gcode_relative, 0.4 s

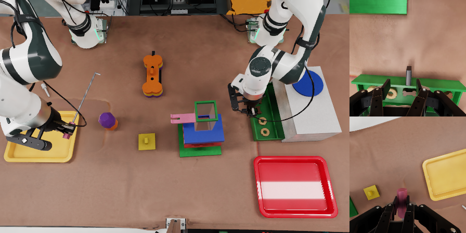R 655 -384 305, -1 0 -100, -24 -97 0, 22. L 470 351 78, 1 16 -99, -99 -10 -3, 58. Camera 874 25 1039, -35 -3 -93, -1 100 -2

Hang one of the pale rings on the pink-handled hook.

T1 G91 G1 X0.0 Y0.0 Z0.0 A0.0 B0.0 C0.0 S0.4
T2 G91 G1 X23.6 Y36.5 Z6.0 A-4.7 B-1.5 C20.7 S57.9
